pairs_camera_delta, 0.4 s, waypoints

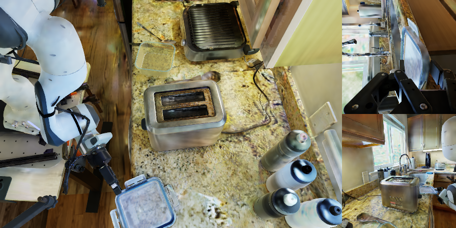R -181 269 835, 55 80 -24, -7 33 94, 45. Camera 883, -1 -46 -89

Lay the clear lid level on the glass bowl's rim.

position x=+2 y=+11 z=+8 rotation rx=+0.3 ry=-1.0 rz=+0.8 grip=-40
